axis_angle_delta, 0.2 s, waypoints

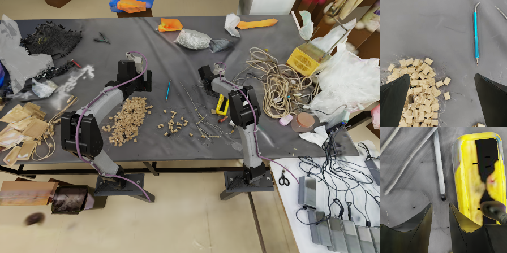R 505 -190 34, 54 -37 -76, -44 -89 11, 21. L 465 212 178, 79 -11 -60, -13 -99 0, 86. Camera -157 -26 897, 46 -1 -89, -3 -100 -1

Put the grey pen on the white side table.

right position: -0.1 -0.4 -1.8; rotation: 0.14 0.20 -0.97 1.2; gripper: 2.1
left position: 0.0 0.0 0.0; rotation: 0.49 -0.62 -0.61 0.5; gripper: 8.6
